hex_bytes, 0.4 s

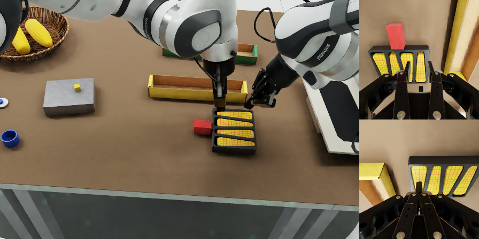R 209 656 640, -42 91 3, -7 0 -100, 0. L 135 654 642, 16 99 -2, 8 1 100, 35. Camera 721, 3 75 66, 100 -4 0

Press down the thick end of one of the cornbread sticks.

8677EF8B97E68177BFFEF7F780285D7FD7E27E197C
